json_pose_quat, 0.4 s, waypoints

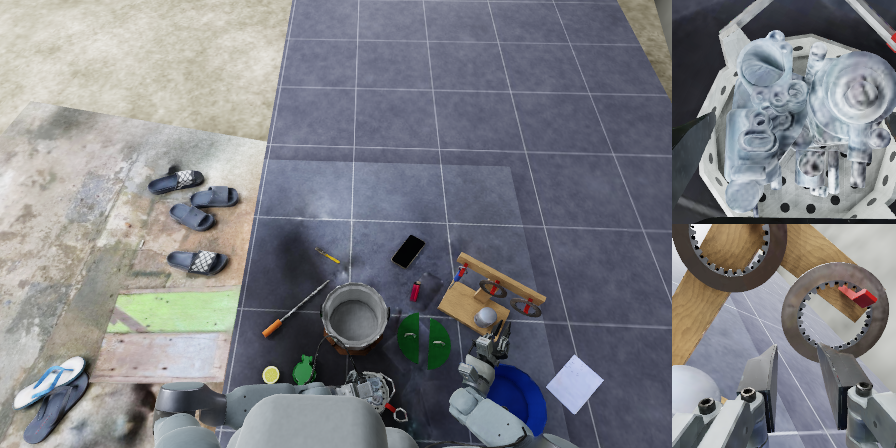R 416 -548 186, 84 -55 -2, -40 -65 65, 26. L 211 -120 46, 19 -56 -80, -95 -32 -1, 101. Camera 73 -28 1434, 49 3 -87, 4 -100 -1
{"right": {"position": [0.416, -0.548, 0.186], "rotation": [0.417, 0.714, 0.045, 0.560], "gripper": 0.026}, "left": {"position": [0.211, -0.120, 0.046], "rotation": [0.181, 0.769, -0.556, 0.257], "gripper": 0.101}}

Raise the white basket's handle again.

{"right": {"rotation": [0.416, 0.714, 0.044, 0.562], "gripper": 0.027}, "left": {"position": [0.205, -0.118, 0.053], "rotation": [0.185, 0.771, -0.556, 0.251]}}
